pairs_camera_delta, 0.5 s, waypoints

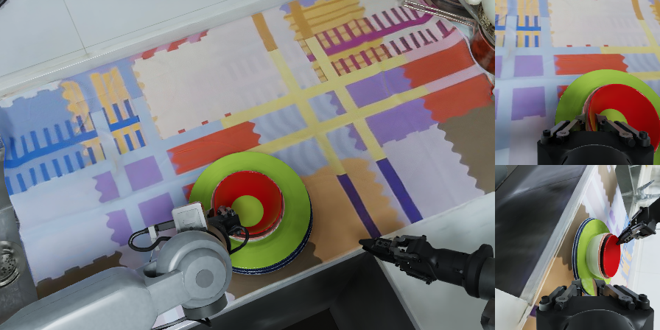R 198 134 927, -75 -13 65, -47 -58 -66, 20. L -54 80 987, 2 -21 98, 96 -28 -8, 16. Camera 1004, 0 -43 -90

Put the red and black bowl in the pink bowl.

R: grip=+1 | L: position x=-13 y=+17 z=-47 rotation rx=-0.4 ry=-0.2 rz=+0.3 grip=+15
